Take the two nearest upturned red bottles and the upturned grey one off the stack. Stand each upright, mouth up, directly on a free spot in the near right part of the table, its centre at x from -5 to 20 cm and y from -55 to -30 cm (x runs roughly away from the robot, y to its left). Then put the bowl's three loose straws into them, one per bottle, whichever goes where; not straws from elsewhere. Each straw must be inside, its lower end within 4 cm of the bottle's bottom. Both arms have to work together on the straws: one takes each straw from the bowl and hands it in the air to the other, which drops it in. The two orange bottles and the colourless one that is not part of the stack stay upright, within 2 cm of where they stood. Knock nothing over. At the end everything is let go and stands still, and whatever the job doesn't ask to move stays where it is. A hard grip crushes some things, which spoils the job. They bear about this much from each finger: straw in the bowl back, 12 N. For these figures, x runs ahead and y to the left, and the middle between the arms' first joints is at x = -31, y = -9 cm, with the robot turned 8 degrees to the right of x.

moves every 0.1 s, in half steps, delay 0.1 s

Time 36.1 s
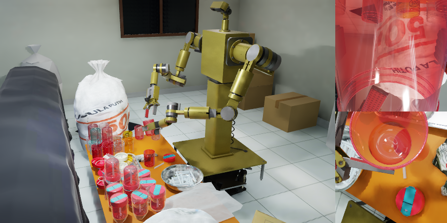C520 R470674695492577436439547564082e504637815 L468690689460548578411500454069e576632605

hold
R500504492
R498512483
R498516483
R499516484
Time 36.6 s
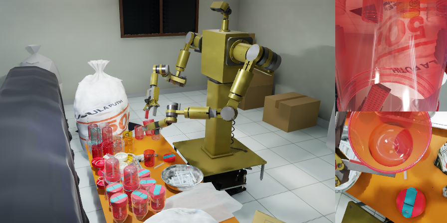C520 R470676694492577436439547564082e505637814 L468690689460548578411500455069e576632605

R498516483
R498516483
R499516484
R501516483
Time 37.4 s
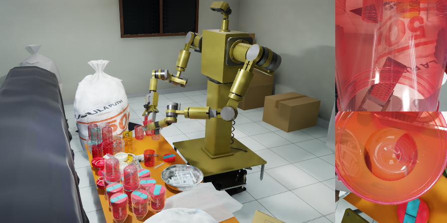C520 R469683687492577436439547564082e506637810 L468690689460548578411500455069e576632605

R500510492
R500506494500500500481
R500504494499500501481
R502500496499500501486
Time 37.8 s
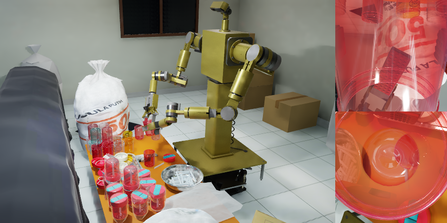C520 R468685685492577436439547564074e506637808 L468690689460548578411500454069e576632605

R501500499500500500493
R503500500500500500493
R501500499500500500493
L501500499499500499514
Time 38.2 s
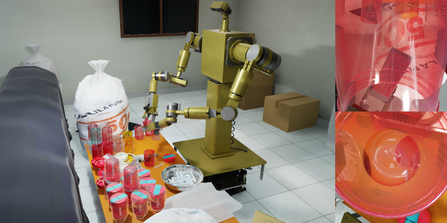C520 R468685685491576436439547564070e506637808 L468691688460548578411500454069e576632605

L500498497500500500514
R497492508 L505490490500500500512
R492486518 L509486483500500500505
R489484521 L511484479
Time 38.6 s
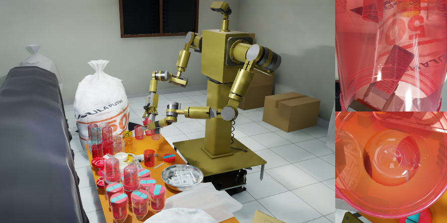C520 R468684686492576436439547564070e506637809 L469689688460548578411500455081e577632604

R491484519 L511486479
R489482518 L509484478
R488482519 L511484479
R492490512 L505490487
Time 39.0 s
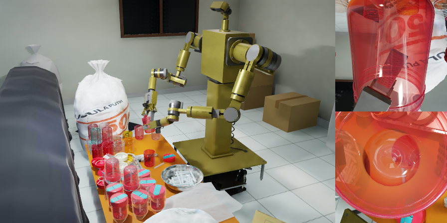C520 R466680690492576436439547564070e505637811 L471685684460548578411500455081e579632600

R497498503 L502498496
hold
hold
R477570551517498509490e497502527
R429712677550492530490e496504585
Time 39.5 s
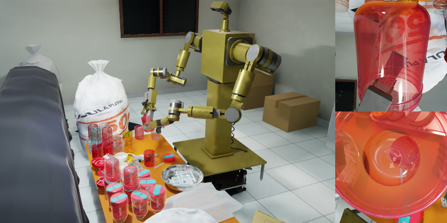C520 R464682692491577437438545564070e504637814 L471685683460548578411500455081e580632599

R444670649540494523504e499504569
R448680700549486523500e500496579
R443672713550480528490e498492581
R472600638531492513490e501494548
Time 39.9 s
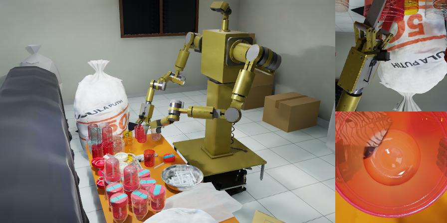C520 R451720730478591465427508567070e503637828 L471685683460548578411500455081e580632599

R496516525507498502504
hold
R500500500500500500490
hold
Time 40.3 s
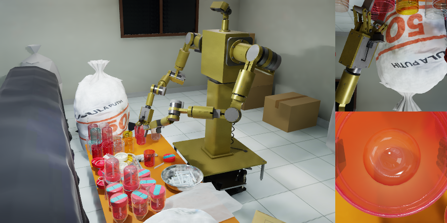C520 R449728740475593472425500566070e503636833 L471685683460548578411500455081e580632599

R500500500500500500504
R501508501
R503514503500500500490
R503516503
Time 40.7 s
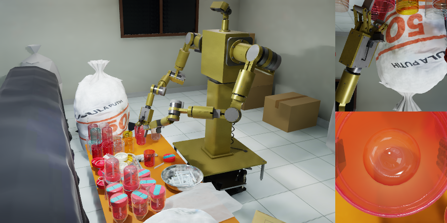C520 R449728740475593472425500566070e504636833 L471685683460548578411500455081e580632599

R503516500
R501514499500500500504
R500512500
R500508500500500500490
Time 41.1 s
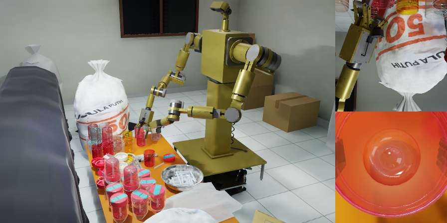C520 R449731741475593472425500566070e504637833 L471685683460548578411500455081e580632599

R500506500
R501504501500500500514
R501500501500500500514
R501496501500500500511
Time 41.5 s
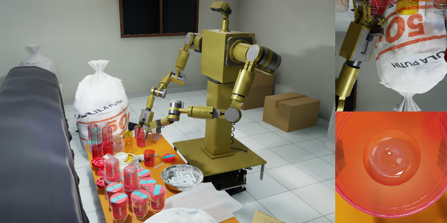C520 R449732741475593472425500566075e505637833 L471685683460548578411500455081e580632599

R501496501500500500505
R503488500
R504480504
R504476504
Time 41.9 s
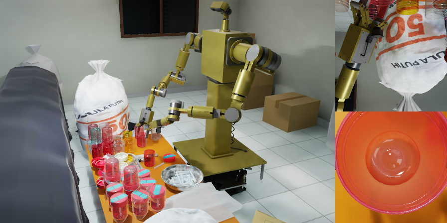C520 R450730740475593472425500566081e504637833 L471685683460548578411500455081e580632599

R504478504
R503478503
R501476504
R500476503
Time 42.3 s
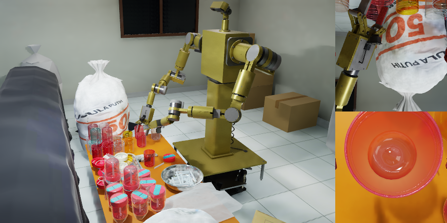C520 R450726741475593472425500566081e504636835 L471685683460548578411500455081e580632599

R501478501
R501478501
R501476501
R500486500
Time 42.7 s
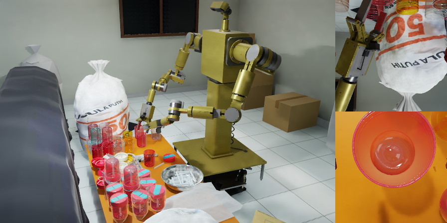C520 R451721742475593472425500566081e503635837 L471685683460548578411500455081e580632599

R500496500
hold
hold
R493500498e497498500
R472498490496500504500e486490502
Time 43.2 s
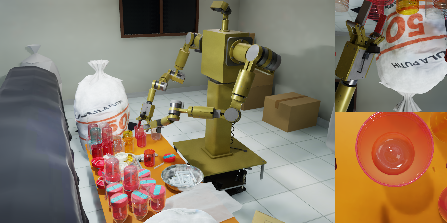C520 R451720742475593472425500566081e502634837 L471685683460548578411500455081e580632599

R441492481490498507500e472478504
R413486479487498509500e459466505
R389474480485500514500e453458505
R375464485482502516500e449452506
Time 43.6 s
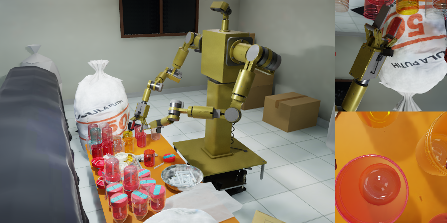C520 R437717737471588464424502565081e496629838 L471685683460548578411500455081e580632599

R363452490481502518500e450448508
R358442503482504519500e453446508
R364434508482504519500e457448507
R382436513485504516500e467454506
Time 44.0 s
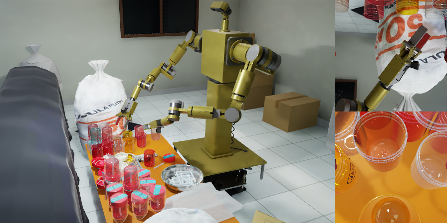C520 R409707735459578452425501566081e487619839 L471685683460548578411500455081e580632599

R407444515490504512500e476466503
R443464509494502508500e486478502
R479484503e493490501
R496498501
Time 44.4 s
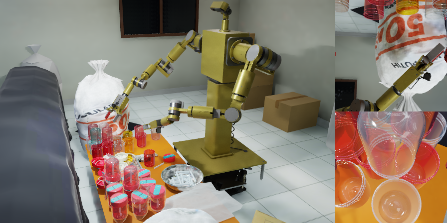C520 R393697737452571448426500568081e482613840 L471685683460548578411500455081e580632599

hold
hold
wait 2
R496506493
R491512487
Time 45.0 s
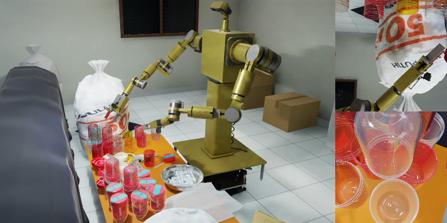C520 R392698738452571448427500568081e482613839 L471685683460548578411500455081e580632599

R491514484
R489514483
R488516484e503510470
R489516485e503510470
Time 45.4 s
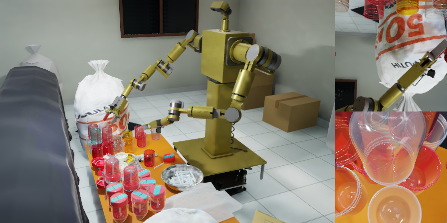C520 R390700735452571448427500568081e481613834 L471685683460548578411500455081e580632599

R489516485
R489516485
R488516484
R489516485
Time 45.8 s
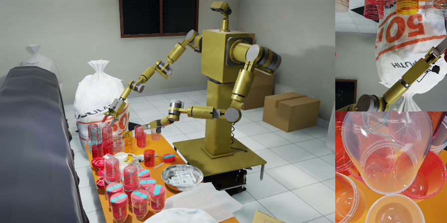C520 R387704732452571448427500568081e481614828 L471685683460548578411500455081e580632599

R492510491
R495506494
R500502494500500500482
R504500496500500500481
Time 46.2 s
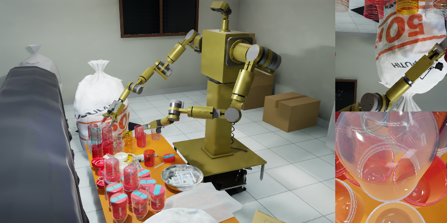C520 R386706731452571448427500568080e480613824 L471685683460548578411500455081e580632599

R501500499500500500485
R500500500500500500495
R500500500500500500495
R500500500500500500495
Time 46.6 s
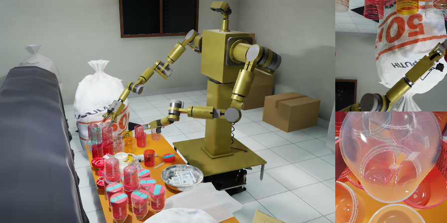C520 R386706730452570448427500568068e480613824 L471685683460548578411500455081e580632599

R507494505500500500505
R515484508
R518484511
R518484511
R521486511
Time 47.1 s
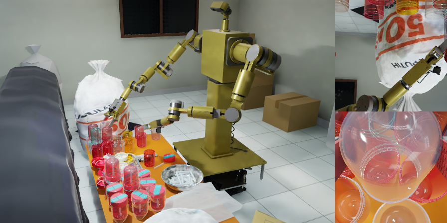C520 R389703731452570448426500568068e481615829 L471685683460548578411500455081e580632599

R519486509
R519486509
R519484509
R521486511
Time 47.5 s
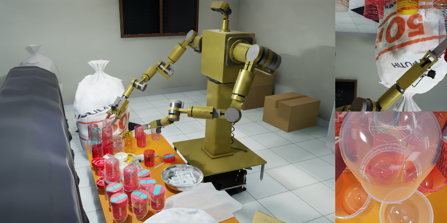C520 R393699732452570448426500568068e483616835 L471685683460548578411500455081e580632599

R522486509
R521486508
R519486509
R519484509
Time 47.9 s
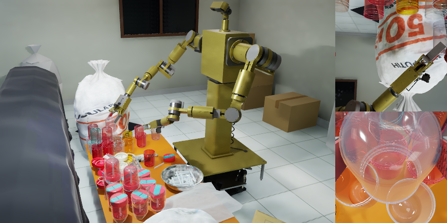C520 R398696734452570448426500568068e485617840 L471685683460548578411500455081e580632599

R522484509e518514519
R513492505e514512509
hold
hold
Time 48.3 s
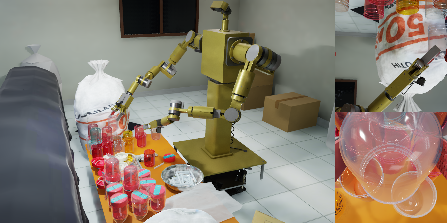C520 R401694735452571448427500568068e487619843 L471685683460548578411500455081e580632599

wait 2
R518506487499500499500e507510496
R564520449492498494500e525532488
R627532405485496489500e549560477
R675528374478496485500e576582468
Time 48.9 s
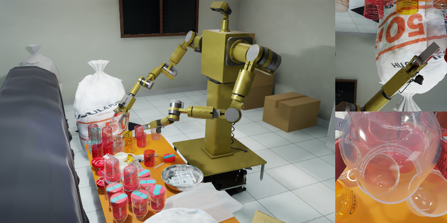C520 R410696729454570445426504567068e492624841 L471685683460548578411500455081e580632599

R700508363470500482500e598590464
R696480371464506479500e612586465
R676458393464510479500e619574467
R639444418465514480500e613558472
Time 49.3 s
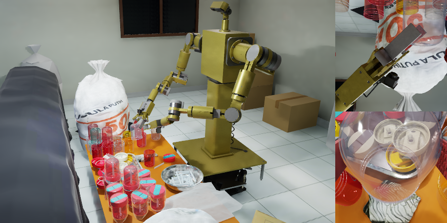C520 R449695702461561431430529565068e510640834 L471685683460548578411500455081e580632599

R597446446472514485500e591538478
R554464473483508491500e557522488
R522486491493502495500e523508495
R504498499
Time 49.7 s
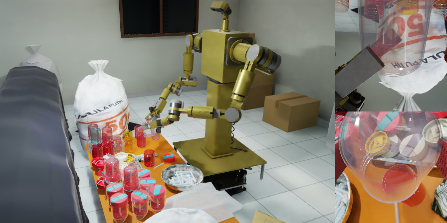C520 R466686692461552424438546564068e527648830 L471685683460548578411500455081e580632599

hold
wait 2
R505494493
R511488485
R512484481
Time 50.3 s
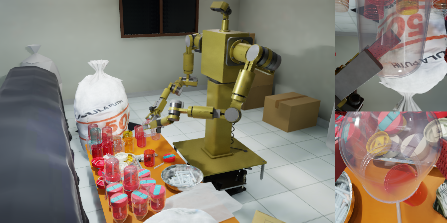C520 R467686691461552424439547564068e528648829 L471685683460548578411500455081e580632599

R511484479e524508470
R509486481e530508467
R511486479
R511486479
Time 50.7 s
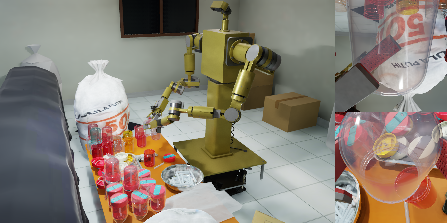C520 R469683687461552424438546564068e531649824 L471685683460548578411500455081e580632599

R511488479
R511488479e521504467
R511486479e525504466
R508490485
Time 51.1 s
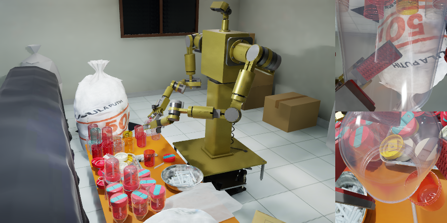C520 R472680682461552424438546563068e534650819 L471685683460548578411500455081e580632599

R503494492
L500500500500500500481
L500500500500500500481
Re513502491 L500500500500500500486
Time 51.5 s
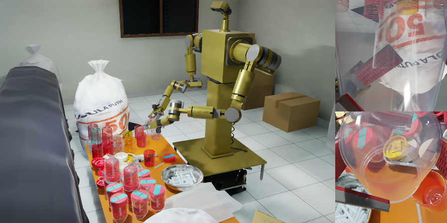C520 R472679681461552424439547564068e536650817 L471685683460548578411500455074e580632599

Re513502491 L499500501500500500495
L500500500500500500494
L500500500500500500494
R501500501501500499515 L500500500500500500504
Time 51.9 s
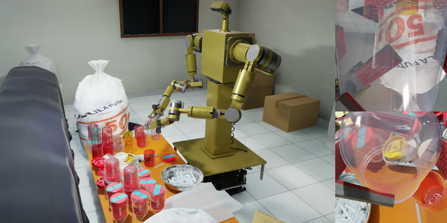C520 R472679681461552424438546564068e537650816 L471685683460548578411500455069e580632599

R503498503501500499515
R505492509500500500513
R509490516500500500505
R509490519
